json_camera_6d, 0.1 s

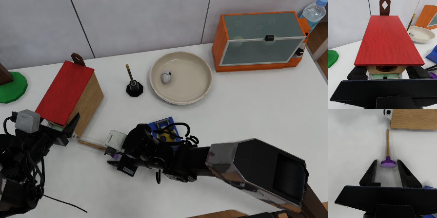R -139 125 667, -77 5 64, 31 -85 43, 56. L -278 9 641, 33 -74 58, 94 29 -16, 84. Camera 673, 0 -45 -89
{"right": {"position": [-0.139, 0.125, 0.667], "rotation": [-0.564, -0.527, -0.636, 0.307, -0.848, 0.432], "gripper": 0.056}, "left": {"position": [-0.278, 0.009, 0.641], "rotation": [0.053, -0.602, -0.796, 0.942, 0.295, -0.161], "gripper": 0.084}}

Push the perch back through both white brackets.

{"right": {"position": [-0.135, 0.125, 0.669], "rotation": [-0.560, -0.525, -0.641, 0.308, -0.850, 0.428], "gripper": 0.053}, "left": {"position": [-0.278, 0.009, 0.641], "rotation": [0.053, -0.602, -0.796, 0.942, 0.295, -0.161], "gripper": 0.050}}
